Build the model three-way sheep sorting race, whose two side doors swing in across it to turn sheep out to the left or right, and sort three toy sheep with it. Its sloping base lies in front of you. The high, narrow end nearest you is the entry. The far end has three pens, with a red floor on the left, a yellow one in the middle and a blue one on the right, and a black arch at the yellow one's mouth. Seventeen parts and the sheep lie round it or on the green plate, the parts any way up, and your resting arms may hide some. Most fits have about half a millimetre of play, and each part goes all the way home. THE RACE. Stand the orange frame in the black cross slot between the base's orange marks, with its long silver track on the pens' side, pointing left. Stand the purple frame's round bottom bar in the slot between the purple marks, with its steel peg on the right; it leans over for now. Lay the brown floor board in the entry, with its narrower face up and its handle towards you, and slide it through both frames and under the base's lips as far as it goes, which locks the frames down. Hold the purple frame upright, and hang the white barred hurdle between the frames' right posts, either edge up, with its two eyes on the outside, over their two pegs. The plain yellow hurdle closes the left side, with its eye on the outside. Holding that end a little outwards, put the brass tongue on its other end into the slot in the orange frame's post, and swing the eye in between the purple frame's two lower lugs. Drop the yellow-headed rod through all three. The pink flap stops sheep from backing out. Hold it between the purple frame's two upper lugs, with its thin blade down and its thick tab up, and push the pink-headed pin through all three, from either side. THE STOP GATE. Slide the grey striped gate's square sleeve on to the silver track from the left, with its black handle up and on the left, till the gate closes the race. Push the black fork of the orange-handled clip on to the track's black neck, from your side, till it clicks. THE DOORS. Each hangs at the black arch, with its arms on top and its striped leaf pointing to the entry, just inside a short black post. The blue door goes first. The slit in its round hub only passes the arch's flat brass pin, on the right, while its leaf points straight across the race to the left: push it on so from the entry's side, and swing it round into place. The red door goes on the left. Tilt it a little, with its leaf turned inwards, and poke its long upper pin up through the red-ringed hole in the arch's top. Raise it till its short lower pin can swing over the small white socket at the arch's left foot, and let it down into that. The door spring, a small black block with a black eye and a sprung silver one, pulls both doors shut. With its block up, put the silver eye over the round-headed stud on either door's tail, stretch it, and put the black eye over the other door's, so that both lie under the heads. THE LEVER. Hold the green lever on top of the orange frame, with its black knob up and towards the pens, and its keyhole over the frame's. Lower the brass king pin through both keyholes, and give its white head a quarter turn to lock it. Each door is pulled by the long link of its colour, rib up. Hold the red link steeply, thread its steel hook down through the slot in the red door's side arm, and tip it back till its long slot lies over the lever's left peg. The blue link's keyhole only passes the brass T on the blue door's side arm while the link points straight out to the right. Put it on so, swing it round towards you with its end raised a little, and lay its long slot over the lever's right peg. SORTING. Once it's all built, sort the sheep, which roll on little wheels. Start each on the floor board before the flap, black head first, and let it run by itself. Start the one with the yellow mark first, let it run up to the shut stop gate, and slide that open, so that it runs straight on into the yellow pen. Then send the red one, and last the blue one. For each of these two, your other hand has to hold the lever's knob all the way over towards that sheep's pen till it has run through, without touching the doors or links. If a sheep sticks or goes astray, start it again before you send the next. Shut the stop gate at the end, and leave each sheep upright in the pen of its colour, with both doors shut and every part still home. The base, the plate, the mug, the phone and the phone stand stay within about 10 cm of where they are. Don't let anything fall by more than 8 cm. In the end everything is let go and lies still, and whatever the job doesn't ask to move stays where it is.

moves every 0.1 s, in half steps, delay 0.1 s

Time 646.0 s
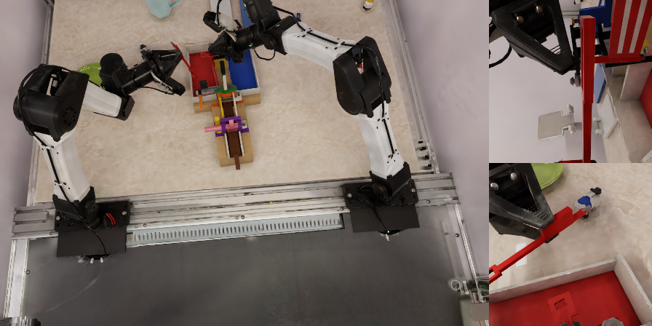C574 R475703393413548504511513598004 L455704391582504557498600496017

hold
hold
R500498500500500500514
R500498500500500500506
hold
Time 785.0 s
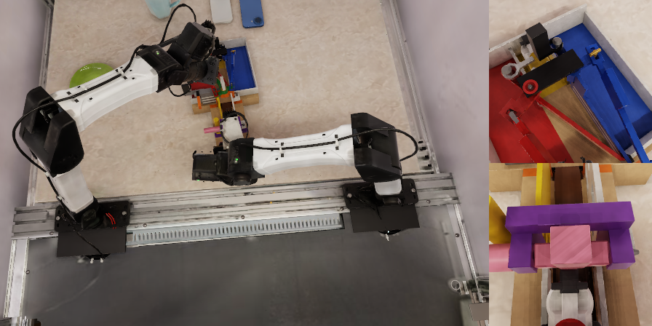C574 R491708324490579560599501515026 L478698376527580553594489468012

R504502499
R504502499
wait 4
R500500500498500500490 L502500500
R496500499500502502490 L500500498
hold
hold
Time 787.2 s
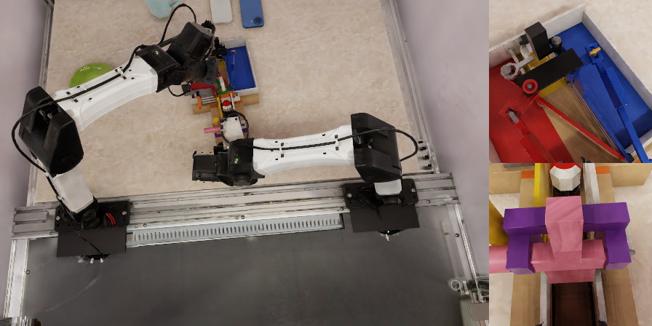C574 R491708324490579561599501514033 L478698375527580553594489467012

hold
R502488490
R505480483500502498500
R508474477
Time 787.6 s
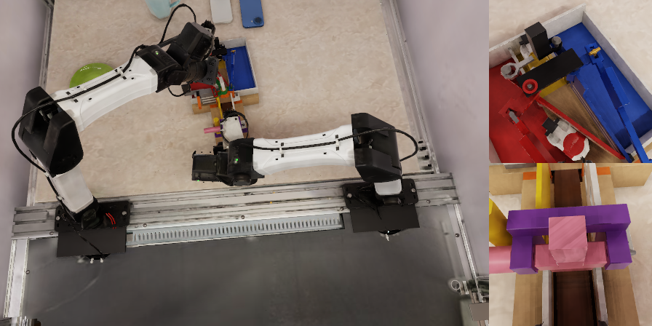C574 R491707323490579561599502514033 L478698375527580553594489467012

R510478481
R512484488
R512484492
R508480491
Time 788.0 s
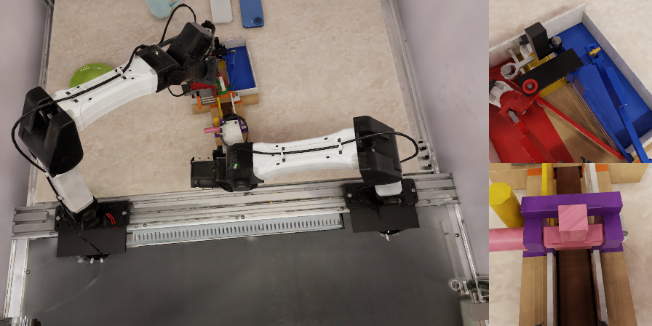C574 R492705320491579561599501513033 L478698375527580553594489467012

R504478489
R504480489500500500500
R504480489
R505484493
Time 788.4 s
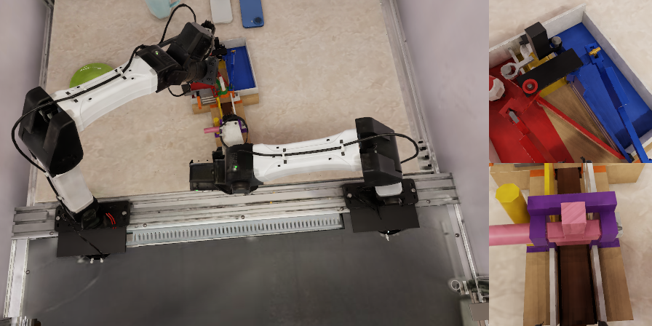C574 R491702318491579561599501514033 L478698375527580553594489467012

R505488495
R506494499
R506494501
R504494501
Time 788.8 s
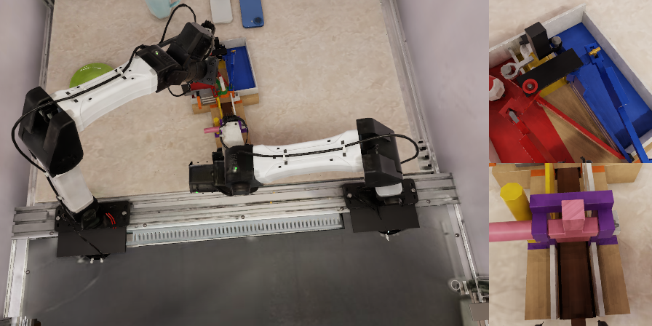C574 R492701318491579561599501513033 L478698375527580553594489467012

R504494501
R502494500
R502494500
R502494500
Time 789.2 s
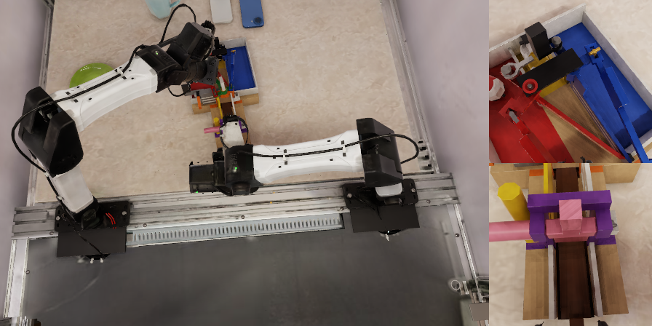C574 R492701318492579561599500513033 L478698375527580553594489467012

R500494500
R500494500
R500496500
R500496500
R500496500
R500496500
R500496500
R500496500 L509500504501516496490
R500496500 L519498506501534494490
L525498509501546492490
L531500510503554492490
L533500510503558492490
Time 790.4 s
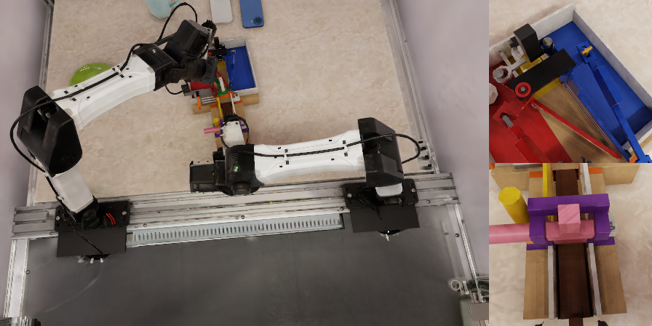C574 R492700318491579561599501513033 L478698376533581549590487459012

L535502510506558491490
L532502516506552491490
L533504520506548491490
L529506522505536493514
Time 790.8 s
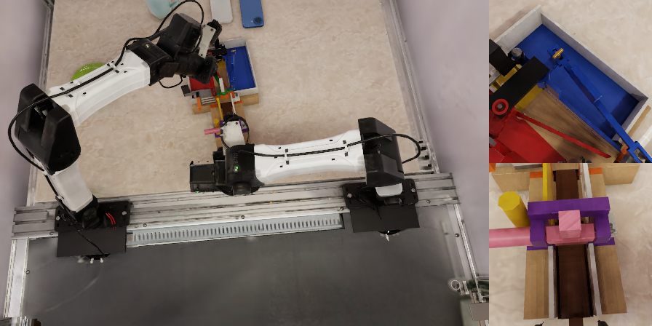C574 R492700318491579561599501513033 L480697375545579541580485441012

L527506521503526492512
L521506518503516494511
L519502532509508496500
L516498544513504494500
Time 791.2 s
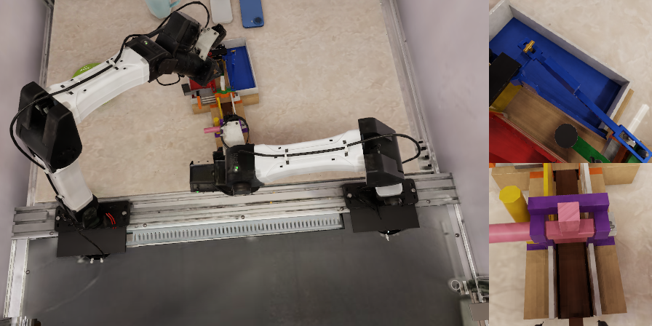C574 R492700318491579561599501513033 L482699372550581530572481433023

L517496550515502495500
R503490515489488494500 L497480538513496496500
R509476530479478484500 L474460522511490498500
R510458547467466482500 L449450523508472501500
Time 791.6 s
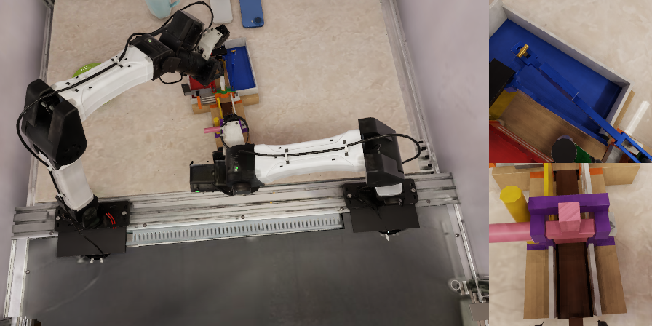C574 R492700318491580560599499516033 L483700373550581530570482431023

R510442555459460480500 L430448526505458505500
R507432552456450486500 L425454533505446507500
R507430540453442489500 L422466536502438509500
R506440534456436496500 L423478541502434511534
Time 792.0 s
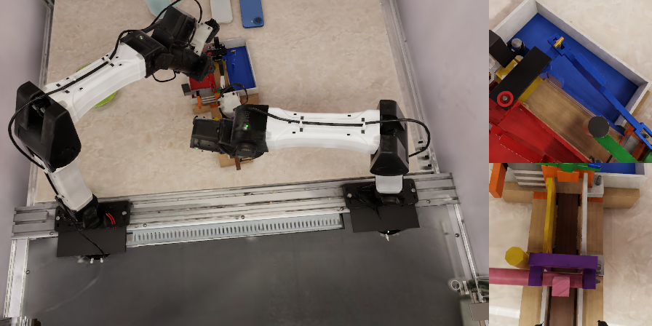C574 R493689330487588545596499530033 L475697376542583536581484443023

R504446535461434503500 L423482543504432511534
R499458538468432510500 L424480547508432510522
R492462541473432515500 L424482549510430510500
R483468548482432523500 L422488549510430510500
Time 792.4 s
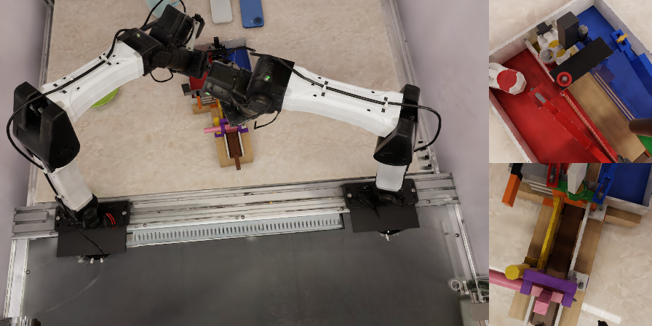C574 R496683338480593530588503548033 L468698379528586543592488463057

R472468554486432530500 L420494548512428510500
R466476561495434536500 L418504548514428511500
R465480569501434539500 L416518546514428511500
R470488574505440540500 L415524543516428511500
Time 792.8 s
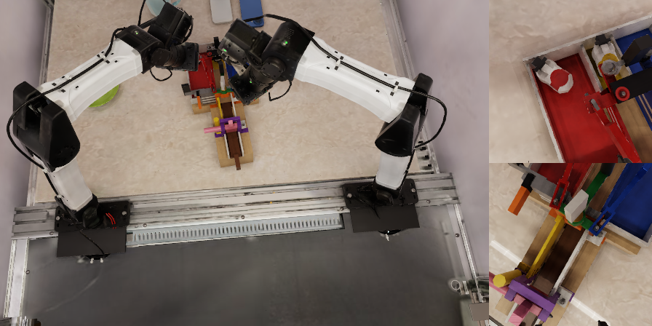C574 R497681349468593518574513566033 L460697383512586550599493489057

R480500576508444536500 L412528539520428512500
R481506549505456529500 L427522529517444509500
R481504549511456530500 L429530523518448511500
R481502549514452533500 L431532524518450511500
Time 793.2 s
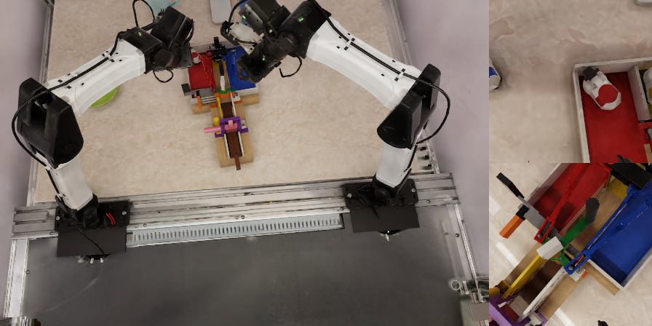C574 R499681363454588515559517579033 L451701386494584555599497515057

R481500539511458528500 L439528523518456511500
R489496547513464529500 L437526523519456510500
R490494543513468527500 L439520521523458510500
R489500537511468527500 L439516519523458510500
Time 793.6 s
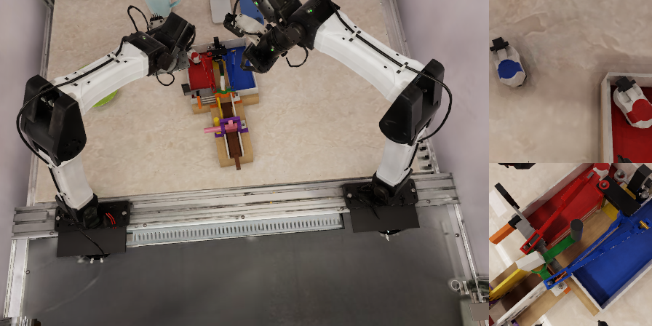C574 R500681369447583514548517586033 L446705387484582555596500528057

R492502531508472524500 L444514518523462510500
R486500520506476521500 L448514517521466510500
R480500507503480517500 L448514515519468510500
R478502498499482514500 L451512513519470510500
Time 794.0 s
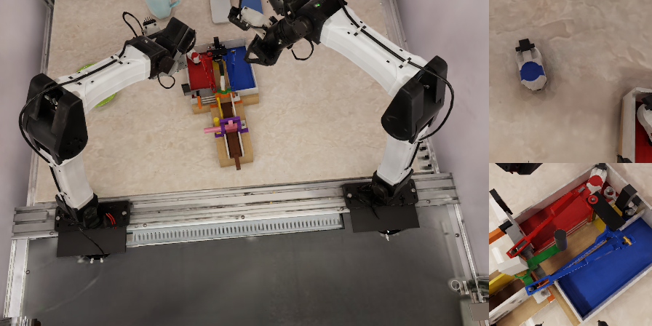C574 R502681374441580514541514590033 L442708388474578557592500540057

R478502496497486514500 L453512512517472509500
R480504496498486512500 L453512510517474509500
R480504498498488512500 L455512510517474509500
R484506499496490509500 L458510508517476509500
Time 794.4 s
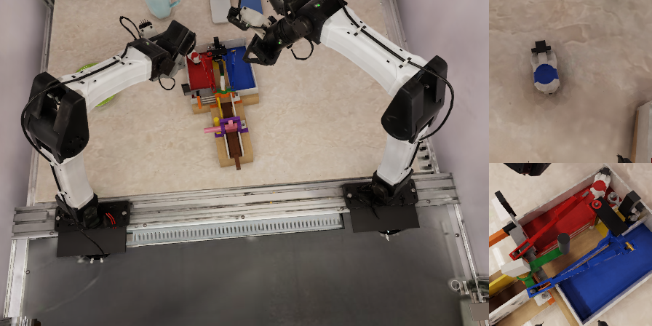C574 R501681374440579513539514591033 L439709388470576557589500546057

R488508498497492508500 L462506509515480509500
R492510499495496505500 L466504508513484508500
R496514499 L470500509513486508500
R498512500 L470500509511488508500
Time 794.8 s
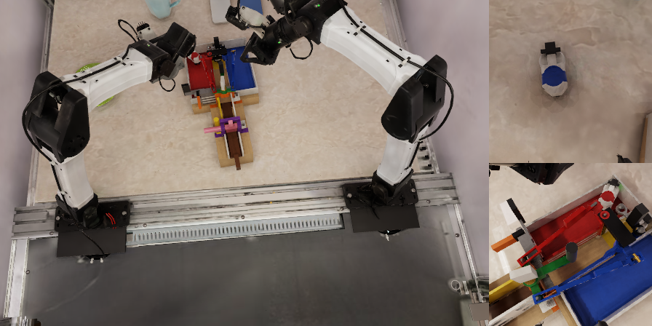C574 R499681373436576511534516593033 L438710389468575557587500549057

R500506500 L472500507511488508500
L472502507511488508500
L475500505509488508500
L482498507507492505500
